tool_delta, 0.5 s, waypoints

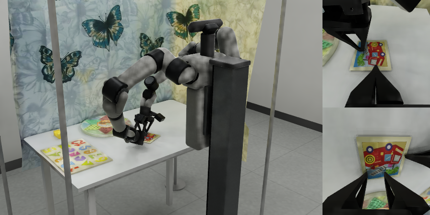R -90 796 1825, -7 99 -12, -49 -14 -86, 41. L -91 802 1735, 41 53 74, 87 3 -50, 0. Camera 818, 0 34 94, 100 0 0

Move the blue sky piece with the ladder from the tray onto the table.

R489501497499500500499 L482508501498495498500
